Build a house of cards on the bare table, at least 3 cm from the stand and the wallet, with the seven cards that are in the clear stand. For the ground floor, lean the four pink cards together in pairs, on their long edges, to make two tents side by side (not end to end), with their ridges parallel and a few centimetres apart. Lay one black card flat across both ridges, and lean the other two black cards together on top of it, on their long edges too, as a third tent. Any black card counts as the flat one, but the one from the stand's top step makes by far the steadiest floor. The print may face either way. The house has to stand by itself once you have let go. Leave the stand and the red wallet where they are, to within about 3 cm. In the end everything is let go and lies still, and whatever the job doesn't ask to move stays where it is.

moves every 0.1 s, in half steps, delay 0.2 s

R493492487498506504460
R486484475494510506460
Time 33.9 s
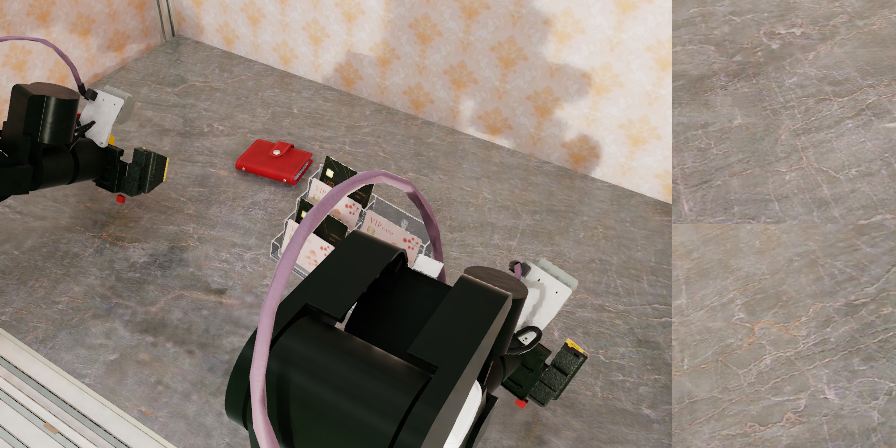C542 R557645370557540571574513434093 L429646451541545579588504452093

R459464481491512507474
R439448491492512505494
R407450511487510509500
R394450522485510511500
R382462541479508510500
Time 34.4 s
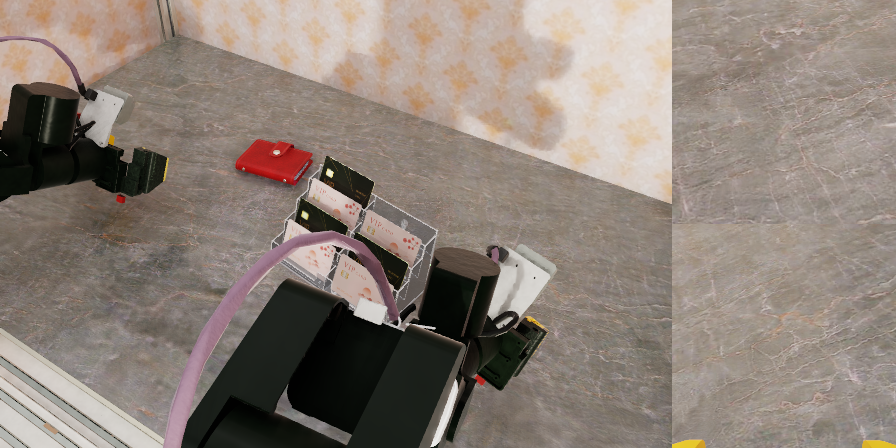C542 R548639370556543571574512434049 L429646451541545579588504452093

R378476549475506510500
R385482557479506506500
R393484562484506505500
R425490556490506503500
R452492554496504502500
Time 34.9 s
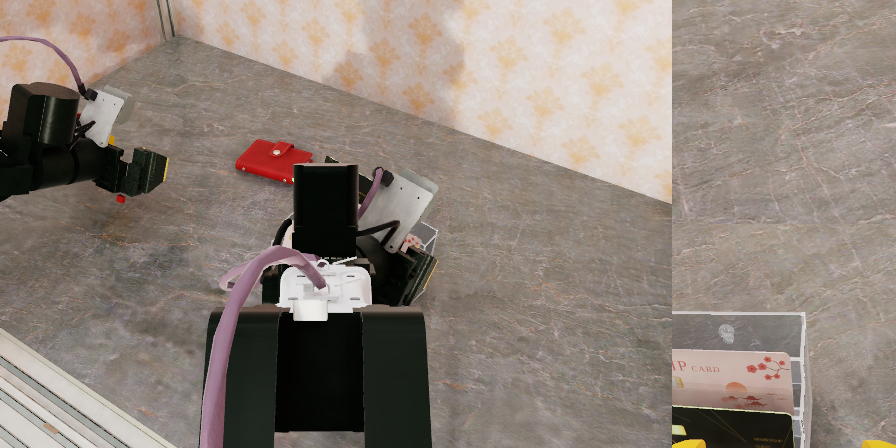C542 R518630385545553572580511442049 L429646451541545579588504452093

R493506538496510498500
R518516529494514496500
R531522518492514495500
R529522512492514495500
R529512510494514496500
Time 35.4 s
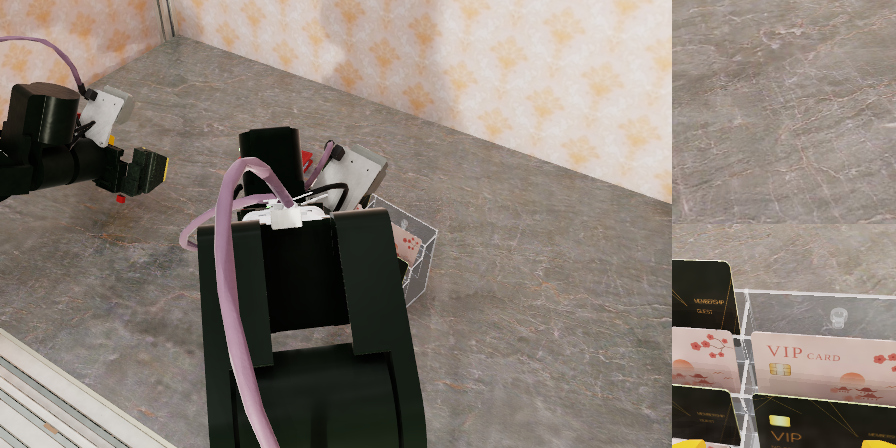C542 R508633394543558570582509443049 L429646451541545579588504452093

R523504512496512496500
R519494510500510496500
R520492506500510496500
R518490503502510496500
R518490503502510496500
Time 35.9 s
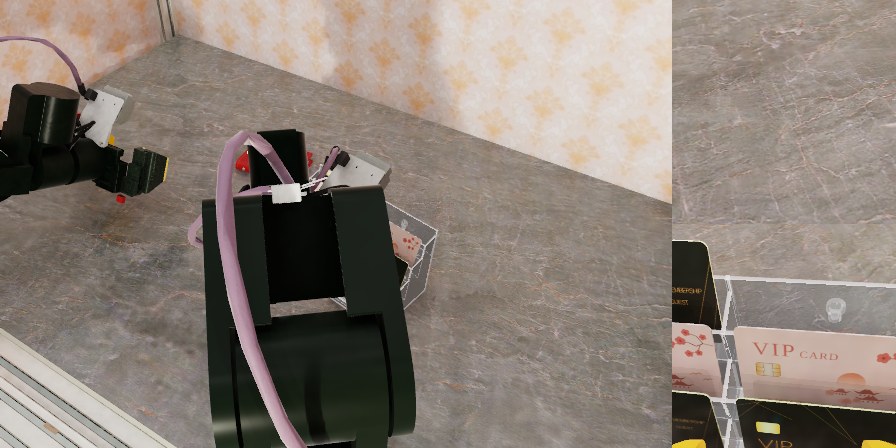C542 R510637395544560566581506441049 L429646451541545579588504452093

R516490503502510496500
R518490503502510496500
R516492503500508498500
R512496501500506498500
R504500498
hold
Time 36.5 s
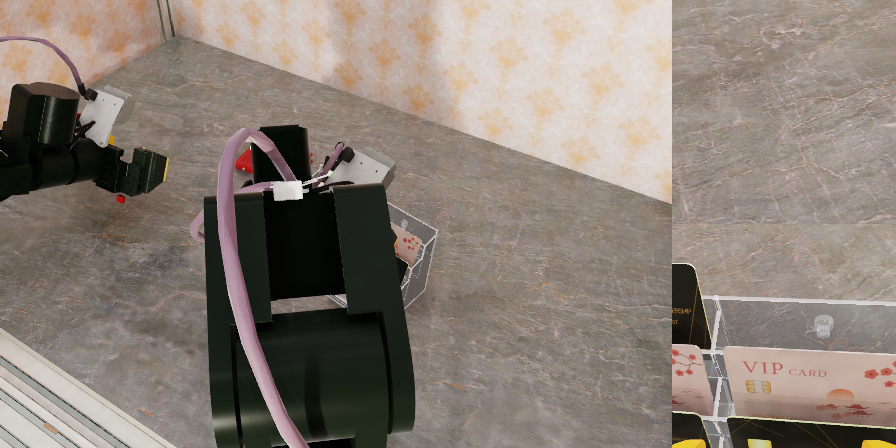C542 R512635396547559566579506439049 L429646451541545579588504452093

hold
hold
hold
hold
R509502509500502500540
R523504518498504500540
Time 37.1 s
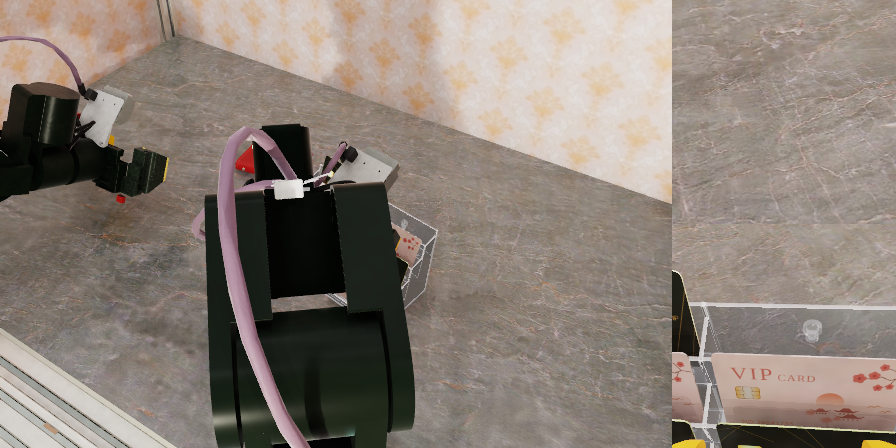C542 R513635396549559565578505437049 L429646451541545579588504452093

R530512522496506500526
R532514521496508500505
R521512514
R513514511496502500500
R511512509
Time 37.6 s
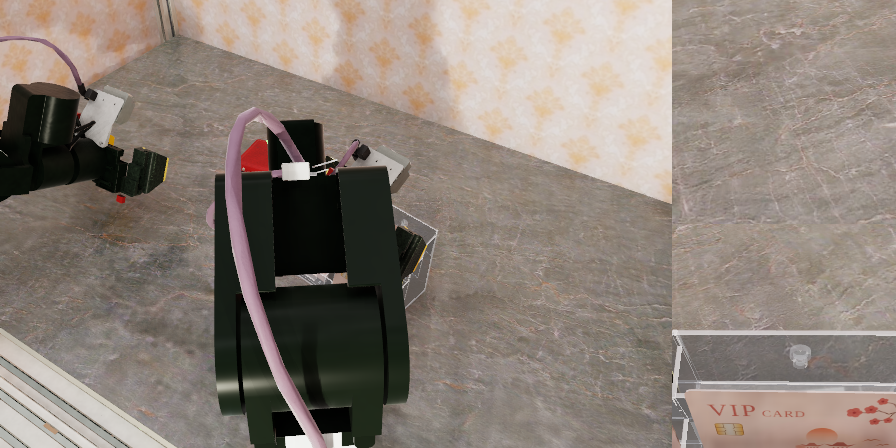C542 R517638399551560561575503434092 L429646451541545579588504452093

R513510509496502500500
R513512509
R511510509498500500500
R510510507
R506508504498500500500
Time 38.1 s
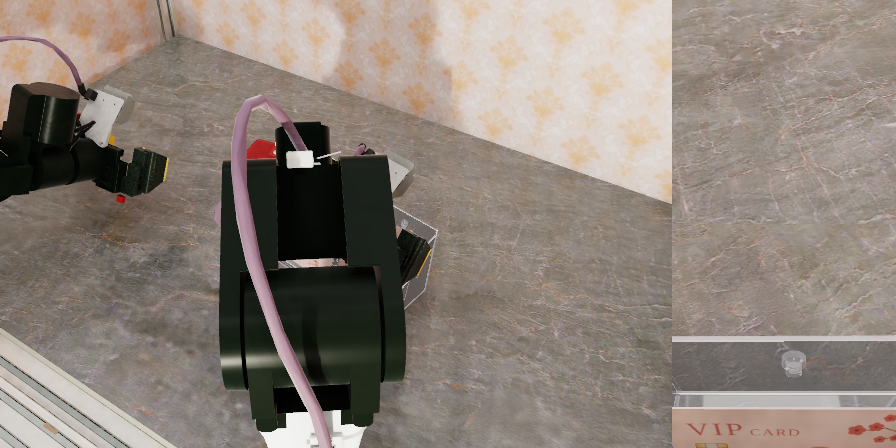C542 R519641400552562559574501433092 L429646451541545579588504452093

R506508506
R504504506
R504500506
R504496506
R504496506
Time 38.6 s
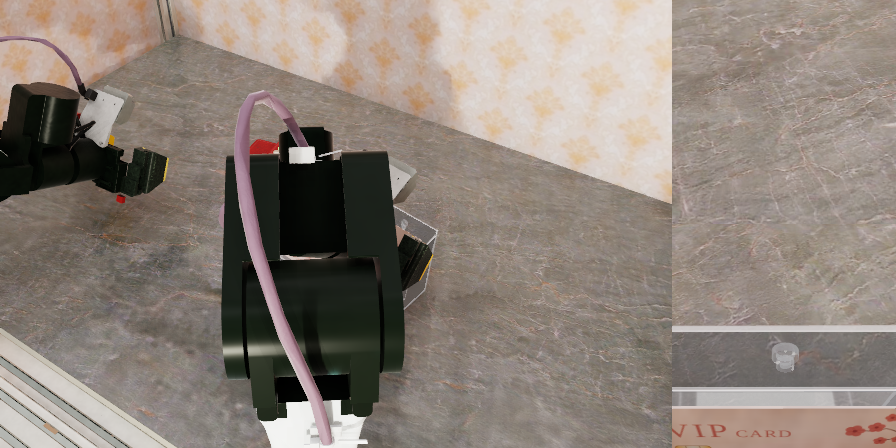C542 R519643400553563557574500432092 L429646451541545579588504452093

R504496506
R504496506
R504496506
R502496506
R500496506
R498496506
R498498504
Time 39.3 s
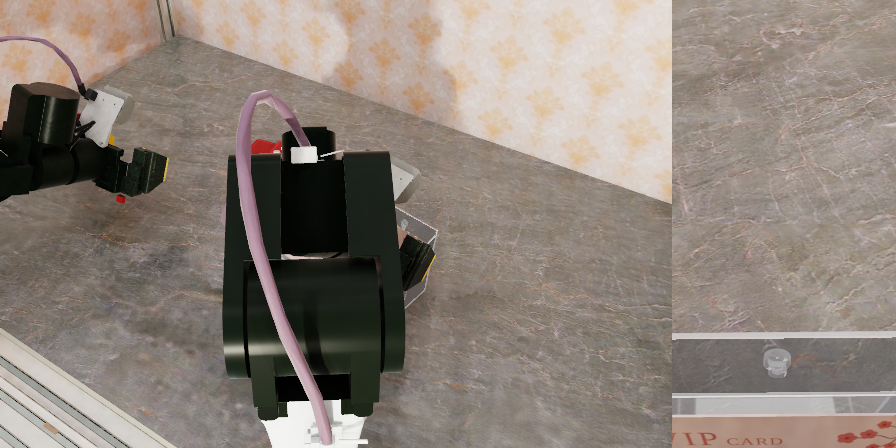C542 R520643400553563557573500432092 L429646451541545579588504452093

R498498504
hold
hold
hold
R498500502500498500489
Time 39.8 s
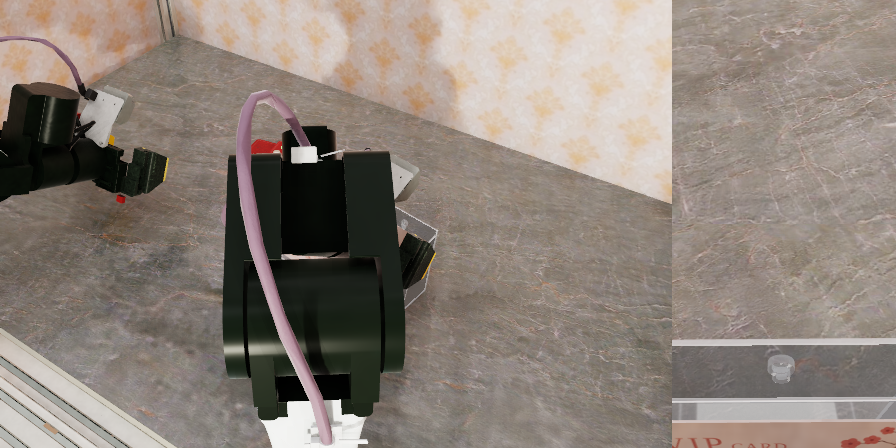C542 R520643400553562557573500432092 L429646451541545579588504452093

R498500500498500500489
R498502500498500500494
hold
R498504496
R498504496
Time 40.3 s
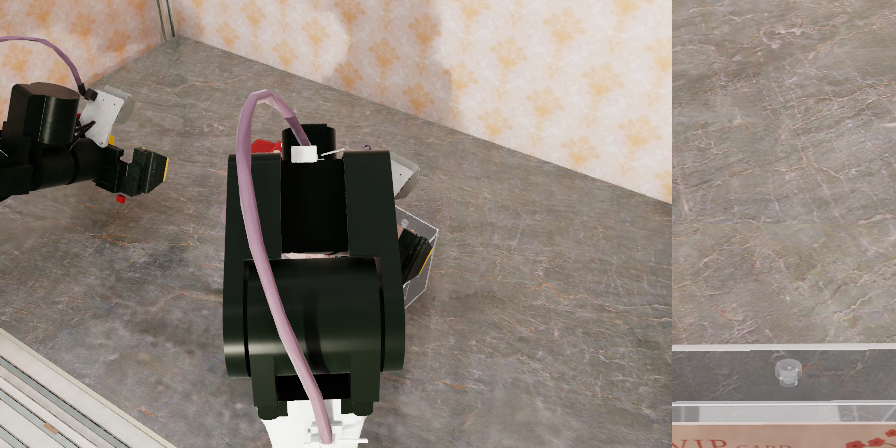C542 R520642401553562558574501432085 L429646451541545579588504452093

R498504496
R498504496
R498504496
R498504496
R500504496
R500502496
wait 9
R502474498506500500500
R504448498514502501500
R506428500520502502500
R504410504524502502500
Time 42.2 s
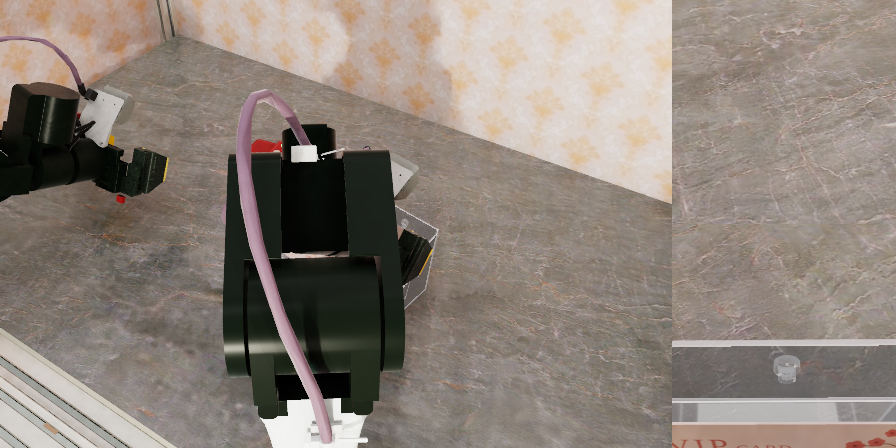C542 R520643401553562558574500432085 L429646451541545579588504452093

R504396506530500500500 L493488487498494500460
R504392506532500501500 L488476475496488500460
R493388510532494501500 L520458447494490498473
R485386513532488501500 L556446424494496494493
R472402500524470498500 L590474403488504501500
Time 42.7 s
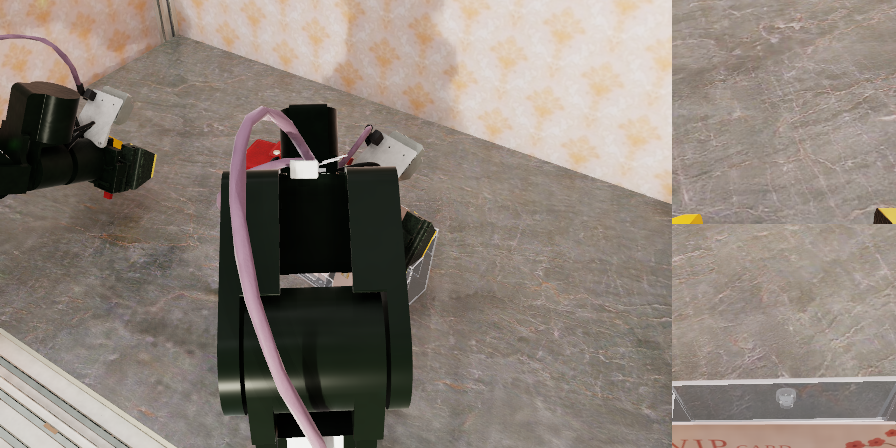C542 R520632400553557563574506433085 L429644449540546579588504453053

R463418489516452495500 L606498400483508507500
R447438458509426489500 L612504400483508507500
R437458437505408484500 L614508403483510509500
R432474416508390481500 L618506405483510507500
R425480408512378479500 L624500405486510505500
